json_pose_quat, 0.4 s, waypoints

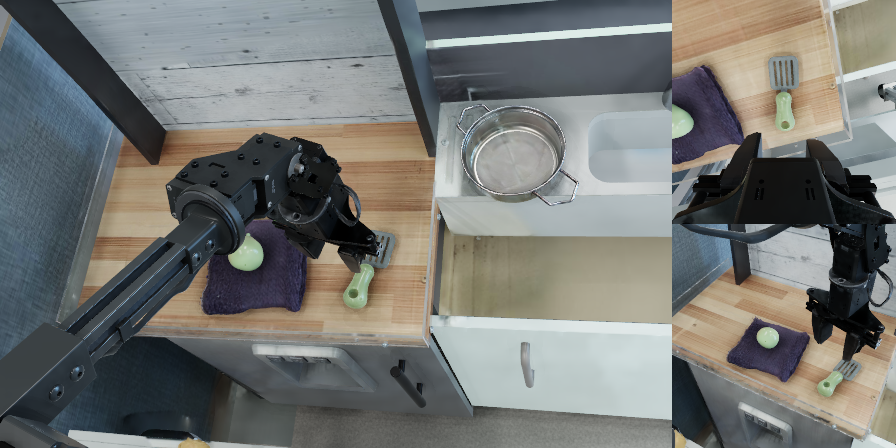R 243 -81 100, -1 1 -100, -29 -96 0, 35. Camera -2 -274 686, 40 29 -87, 11 -96 -27
{"arm": {"position": [0.243, -0.081, 0.100], "rotation": [0.002, -0.989, 0.146, 0.004], "gripper": 0.035}}

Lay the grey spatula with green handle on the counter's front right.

{"arm": {"position": [0.242, -0.081, 0.102], "rotation": [-0.002, -0.989, 0.150, 0.001], "gripper": 0.036}}
